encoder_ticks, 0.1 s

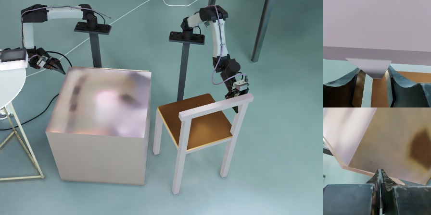R joints -60 171 92 -70 -61 -110, 232 -425 423, 55 79 -26, 51 -56 -65, 0. L joints 28 138 80 35 -4 0, 530 584 593, 78 50 -38, 54 -84 -2, 32. Camera 1708 303 1802, -68 -6 -73, -12 99 4
1362,3990,3098,1251,1359,800,0,2368,3613,2958,2448,1998,2043,32

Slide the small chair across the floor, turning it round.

1362,3990,3098,1251,1359,800,0,2325,3537,2818,2463,1913,2028,0
